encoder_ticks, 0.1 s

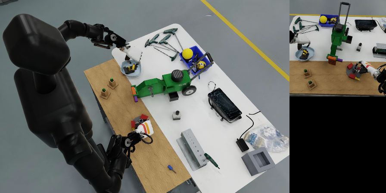R joints 8 -19 36 93 -97 -17 -30, 336 -87 56, 14 86 -50, 96 -24 -14, 24, tips -40 128 184, -44 174 203, -47 126 145, -65 132 133, -87 137 128. L joints -64 29 17 -44 104 6 -19, 487 290 76, -14 -4 -99, 77 -64 -8, 28, tips 36 107 196, 39 170 208, 41 119 149, 61 124 139, 84 127 136. Camera 92 -569 1270, 24 44 -86, 87 -49 0
2138,1832,2455,3110,944,1851,1708,24,-40,128,184,-44,174,203,-47,126,145,-65,132,133,-87,137,128,1315,2383,2241,1547,3227,2113,1837,28,36,107,196,39,170,208,41,119,149,61,124,139,84,127,136

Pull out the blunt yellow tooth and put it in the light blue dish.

2106,1886,2452,3123,888,1770,1612,0,-40,128,184,-44,174,203,-47,126,145,-65,132,133,-87,137,128,1315,2383,2241,1546,3228,2113,1837,34,36,108,196,39,170,208,41,119,149,61,124,139,84,127,136
